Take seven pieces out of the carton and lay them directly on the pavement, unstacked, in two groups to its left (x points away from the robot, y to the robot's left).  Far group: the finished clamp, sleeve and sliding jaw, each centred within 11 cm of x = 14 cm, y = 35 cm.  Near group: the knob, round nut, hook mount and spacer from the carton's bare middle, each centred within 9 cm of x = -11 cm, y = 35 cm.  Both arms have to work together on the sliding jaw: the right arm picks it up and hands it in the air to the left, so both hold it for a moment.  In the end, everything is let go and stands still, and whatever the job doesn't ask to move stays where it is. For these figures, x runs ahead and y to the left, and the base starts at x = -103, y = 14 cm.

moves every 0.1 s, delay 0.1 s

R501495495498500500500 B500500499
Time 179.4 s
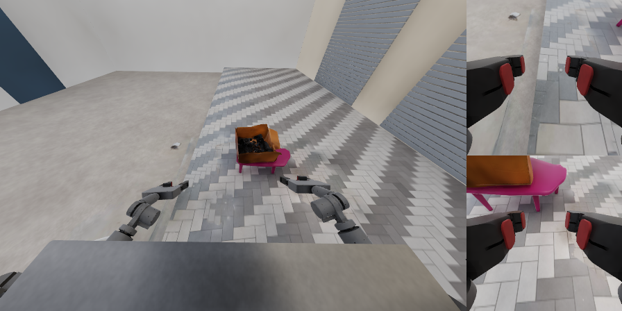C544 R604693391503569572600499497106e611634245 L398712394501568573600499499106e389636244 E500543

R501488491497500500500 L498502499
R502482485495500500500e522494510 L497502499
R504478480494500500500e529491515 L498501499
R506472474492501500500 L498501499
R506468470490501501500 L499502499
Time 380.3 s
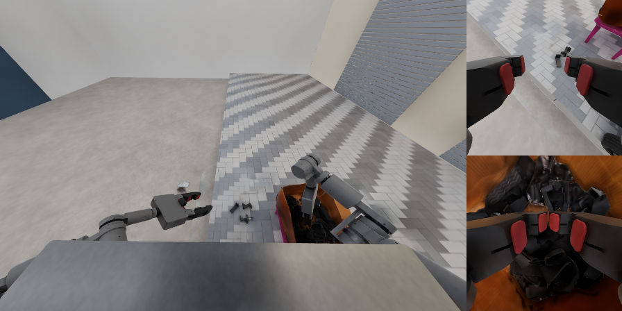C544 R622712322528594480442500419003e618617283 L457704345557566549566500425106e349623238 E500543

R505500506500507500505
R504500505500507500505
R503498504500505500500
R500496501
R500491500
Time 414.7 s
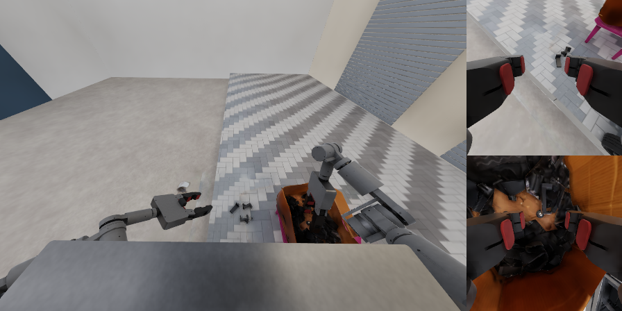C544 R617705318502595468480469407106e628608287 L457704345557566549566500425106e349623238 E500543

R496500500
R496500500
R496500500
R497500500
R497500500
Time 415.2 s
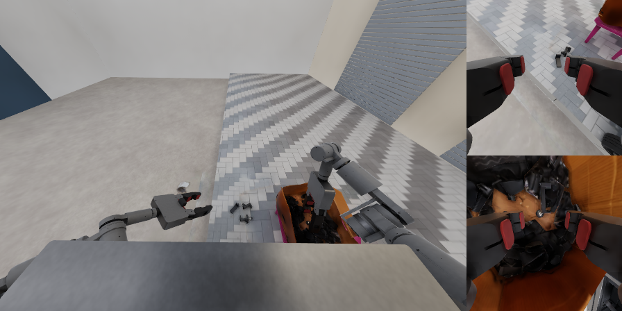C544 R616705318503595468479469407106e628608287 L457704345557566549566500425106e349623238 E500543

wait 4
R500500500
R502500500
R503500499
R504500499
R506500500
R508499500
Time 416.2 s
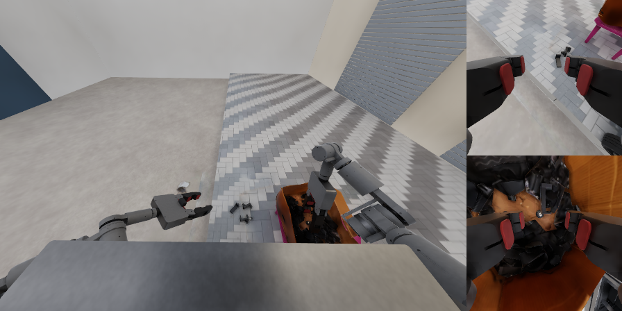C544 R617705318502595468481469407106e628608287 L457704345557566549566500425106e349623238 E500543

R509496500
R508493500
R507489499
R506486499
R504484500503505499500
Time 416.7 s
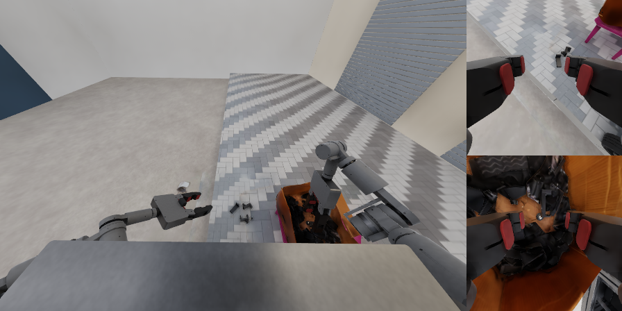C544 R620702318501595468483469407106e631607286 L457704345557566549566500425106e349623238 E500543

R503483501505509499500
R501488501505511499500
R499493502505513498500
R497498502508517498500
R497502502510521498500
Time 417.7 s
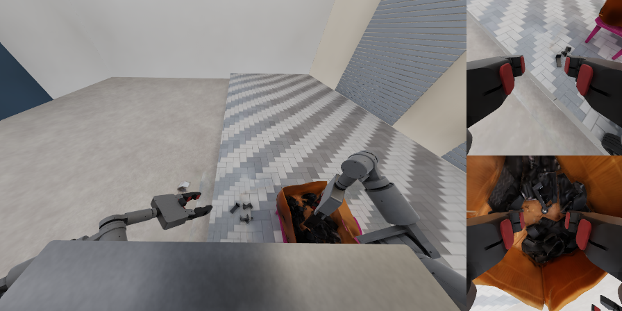C544 R618697320498600497431496428106e638620268 L457704345557566549566500425106e349623238 E500543

R500502499502504500500
hold
hold
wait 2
R501501499499496499500
R501503498499492499500
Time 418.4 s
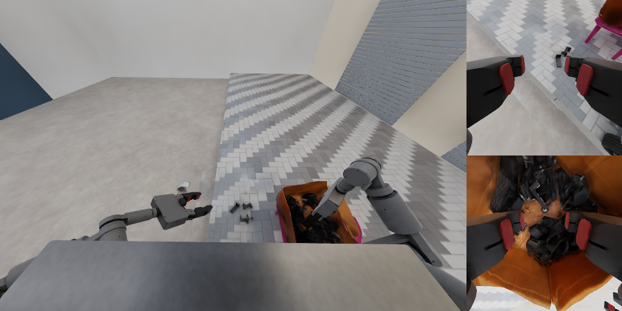C544 R617698320498600500426499432106e638623264 L457704345557566549566500425106e349623238 E500543

R502503498500492499500
R502503497500492499500
R501503498499494499500
R500502499500496500500
hold
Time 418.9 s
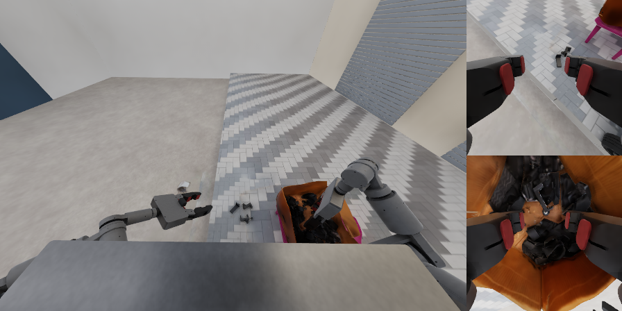C544 R618699319500600500435500424106e639622264 L457704345557566549566500425106e349623238 E500543

hold
hold
hold
R500501499499500500460
R499502499499501500460
R499502500500501500490
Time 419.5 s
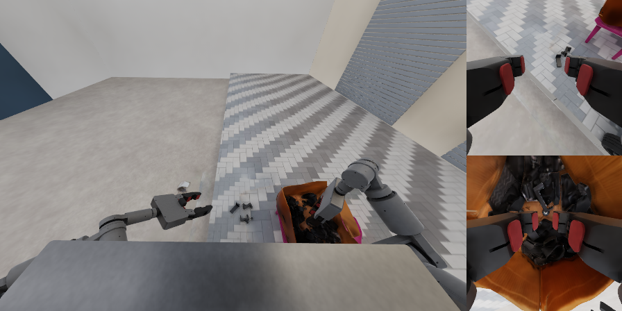C544 R618700319500600500436500423058e639622264 L457704345557566549566500425106e349623238 E500543

R500502500500500500473
R499504499500500500507
R499505499500500500510
R500507499
R500507501500500500516
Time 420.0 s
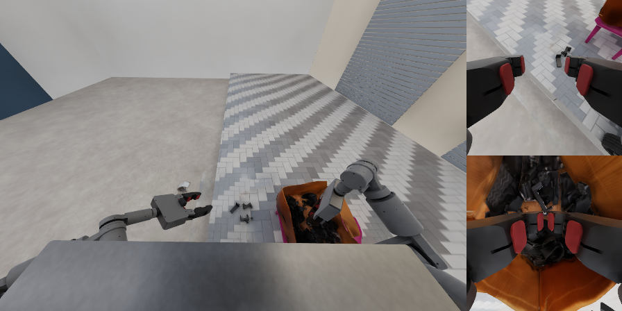C544 R618702318500600499436499423036e639623263 L457704345557566549566500425106e349623238 E500543

R500509500
R500510500500500500505
R500510500500500500514
R500511500
R500511500500500500517
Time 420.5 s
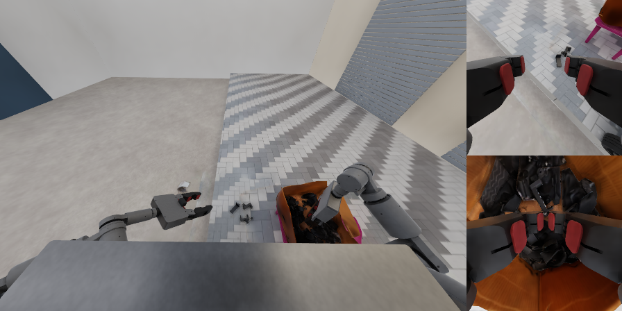C544 R617706318500600499436499423036e639624261 L457704345557566549566500425106e349623238 E500543

R500511500
R500510500
R500510500500500500515
R500509500
R500508500500500500514
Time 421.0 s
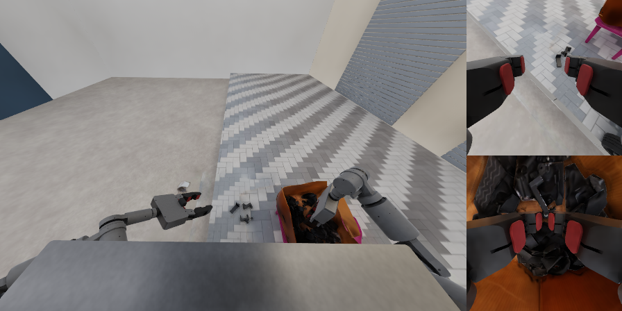C544 R618712319500600500436500423037e639625259 L457704345557566549566500425106e349623238 E500543

R500506500
R500505500500500500505
R500504500
R500503500
R500502499500500500507
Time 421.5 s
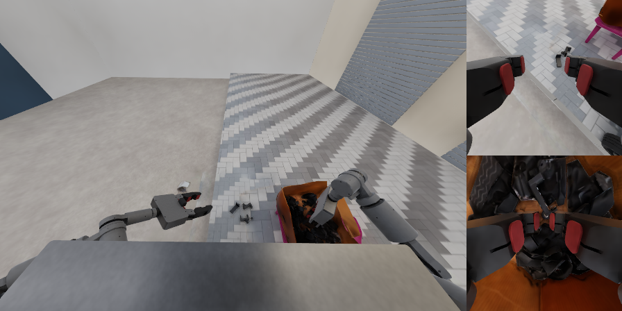C544 R618714319500600500436500423042e638625258 L457704345557566549566500425106e349623238 E500543

hold
R499500500500500500506
hold
hold
hold
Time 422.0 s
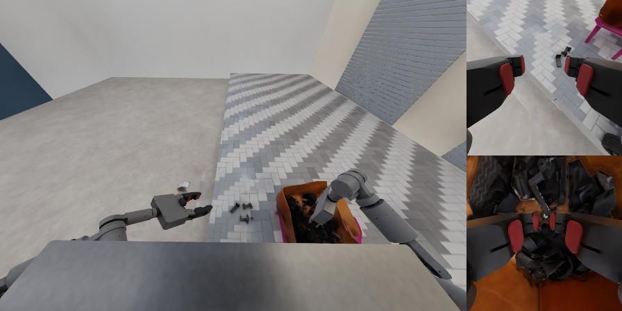C544 R618715319500600500436500423043e638625258 L457704345557566549566500425106e349623238 E500543

hold
R500500500500500500505
hold
hold
hold
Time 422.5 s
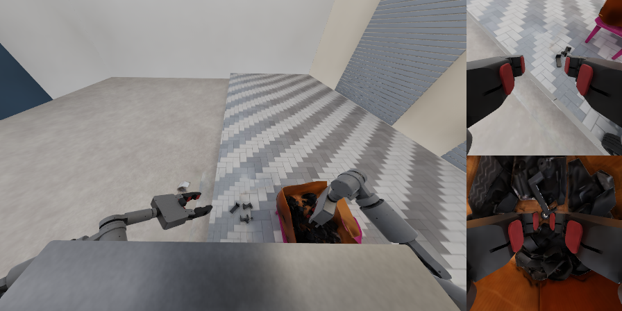C544 R618715319500600500436500423043e638625258 L457704345557566549566500425106e349623238 E500543

hold
hold
hold
hold
R500500500500500500505
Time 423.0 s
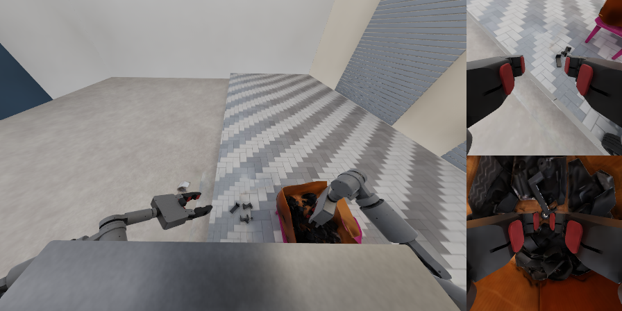C544 R618715319500600500436500423041e638625258 L457704345557566549566500425106e349623238 E500543

hold
hold
hold
hold
hold
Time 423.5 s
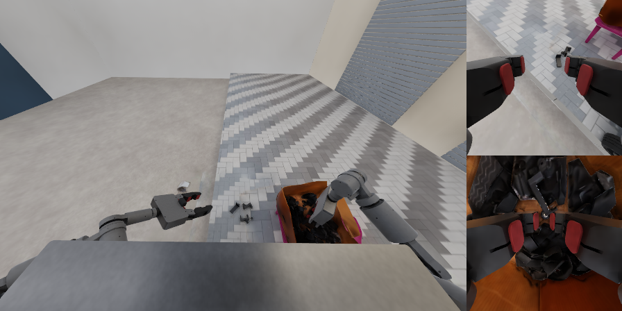C544 R618715319500600500436500423042e638625258 L457704345557566549566500425106e349623238 E500543

R500500500500500500495
R500501500500500500495
R500501500500500500495
R500502499500500500495
R500502500500500500495
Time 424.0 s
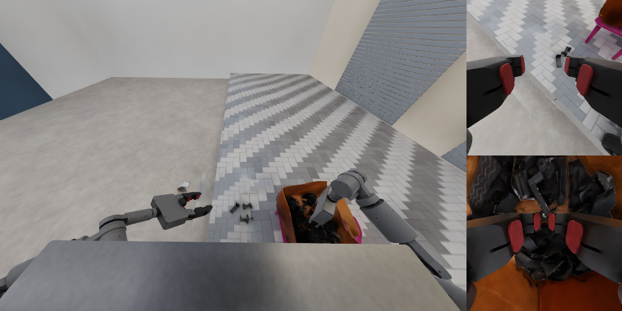C544 R618715319500600500436500423028e638625258 L457704345557566549566500425106e349623238 E500543

R500502500500500500495
R500503500500500500495
R500503500500500500495
R500503500500500500495
R500503500
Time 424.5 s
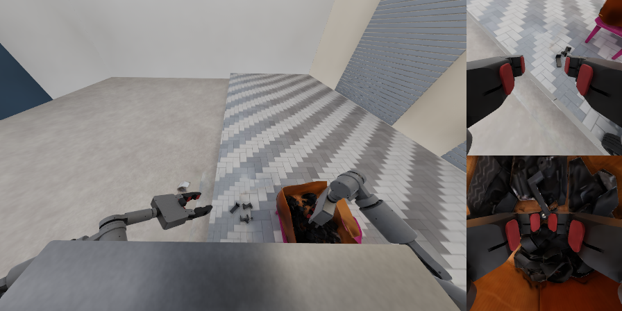C544 R618716319500600500436500423009e638625257 L457704345557566549566500425106e349623238 E500543

hold
R500501499
R500498499500500500509
R500499499
hold
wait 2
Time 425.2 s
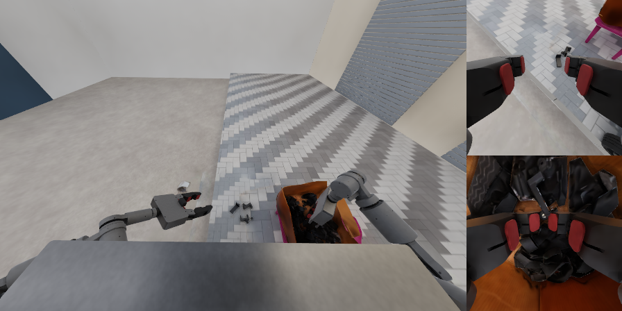C544 R619716319500600500436500423007e638625257 L457704345557566549566500425106e349623238 E500543

R500499500500498500500
R501500501500496500500
R502500503500493500500
R502499504500491500500
R503499504500490500500
R503499504500490500500
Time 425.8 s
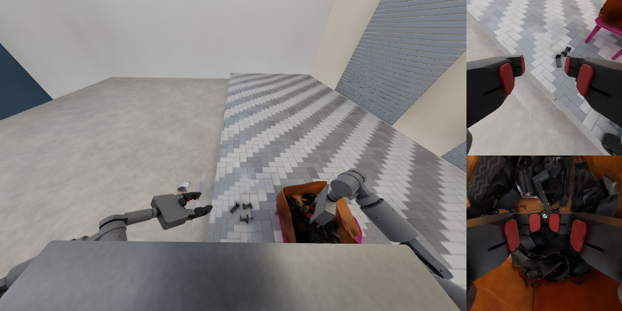C544 R619715320500600500444500417003e639624258 L457704345557566549566500425106e349623238 E500543

R503498504500491500500
R503496503500492500500
R504494503500493500500
R504492503500493500500
R503490502500493500500
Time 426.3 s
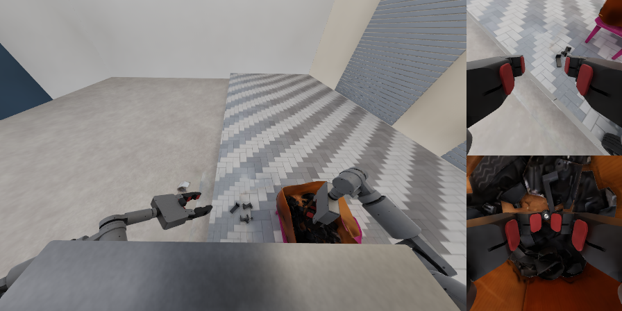C544 R619714321499600500457499410003e641622260 L457704345557566549566500425106e349623238 E500543

R504488502500494499500
R504486502500495499500
R503484502500495500500
R502490501500497500500
R501497501
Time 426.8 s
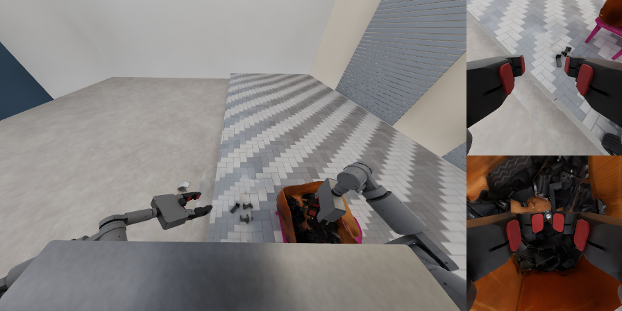C544 R621708322500600499465499406003e643620262 L457704345557566549566500425106e349623238 E500543

hold
hold
R498494503500498500500
R496487505500497500500
R493478509501495500500
R491472511500494500500
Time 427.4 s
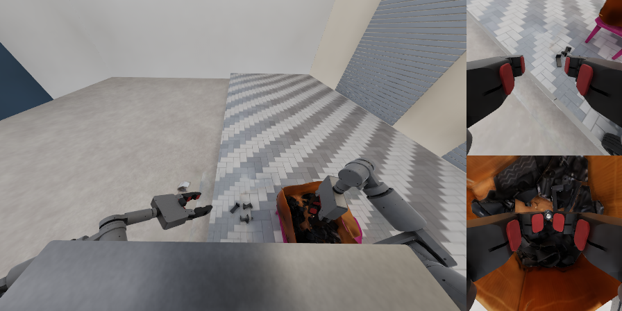C544 R621703324500600500468500405003e642618266 L457704345557566549566500425106e349623238 E500543

R488464514500493500500
R487458516500491500500
R482450520501489500500
R479446521501489500500
R468449520500490501500
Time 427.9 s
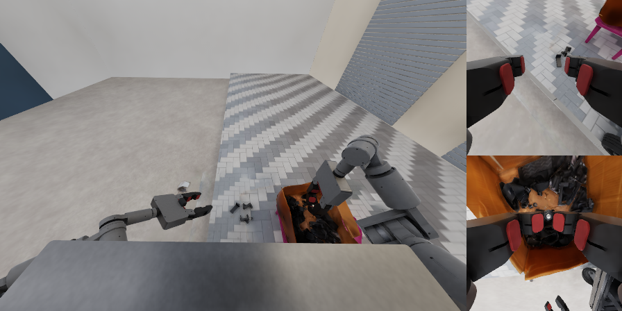C544 R615685331500600500481500402003e639611279 L457704345557566549566500425106e349623238 E500543

R459454517500490500500
R445469512500494500500
R438482507
R435492503
R434497501
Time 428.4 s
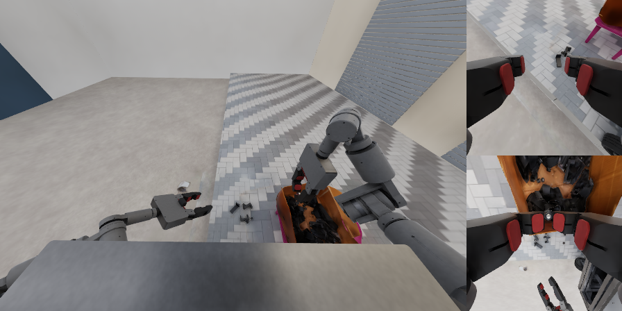C544 R591665339500600500494500400003e621598296 L457704345557566549566500425106e349623238 E500543

R434505497
R435509494
R439518488
R442526484
R451536477498500500500
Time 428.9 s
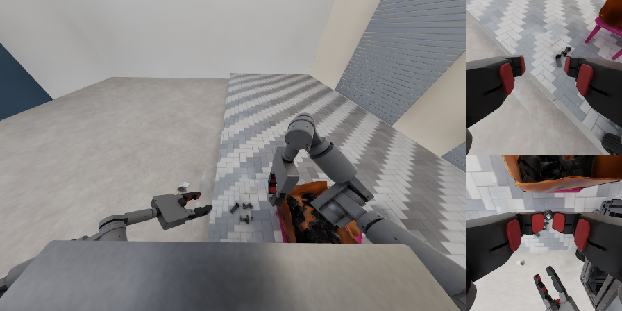C544 R558669336500600500494500400003e599597299 L457704345557566549566500425106e349623238 E500543

R458542473497500500500
R467548469497500500500
R474550468497500500500
R477552466497500501500
R478553466497500501500
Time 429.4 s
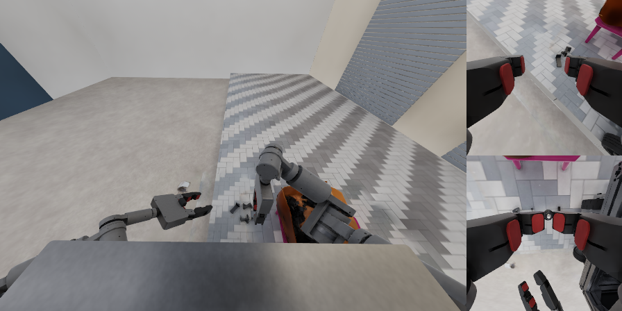C544 R536693321499600495494495400003e587609289 L457704345557566549566500425106e349623238 E500543

R480553466497500500500e497517482
R480553468497500500500e496513485
R482555469
R484557471498500500500
R489557477
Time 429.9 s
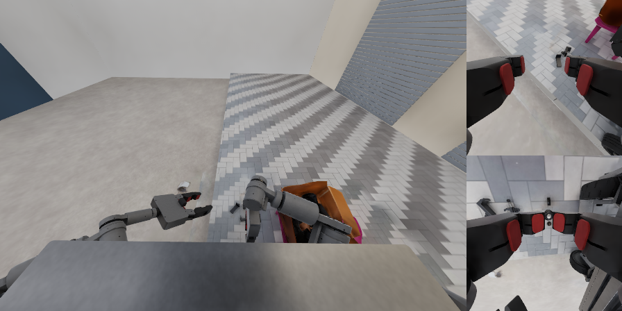C544 R526722304499600490494490401003e584619279 L457704345557566549566500425106e349623238 E500543

R494556482
R497551488
R499545492
R498536496e494499498
R499529498e493497501
